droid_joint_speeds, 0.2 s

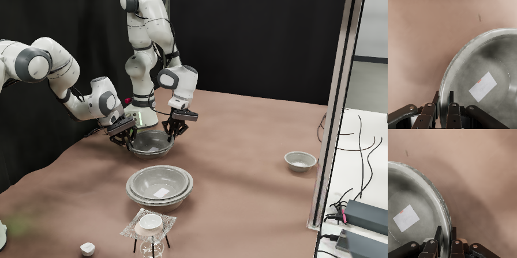R joints 76 33 4 -108 -28 153 145, 135 151 62, 20 21 -96, -66 -69 -29, 15. L joints 7 -2 -43 -159 -38 150 43, 275 294 59, -20 -22 -95, -67 -68 30, 15. Camera 984 -1109 860, -35 83 -43, 92 39 0

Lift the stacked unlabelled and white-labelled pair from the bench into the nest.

[-0.06, -0.21, 0.02, -0.04, 0.16, -0.14, -0.21, 1.00, 0.04, -0.31, 0.06, 0.15, 0.07, -0.45, -0.08, 1.00]
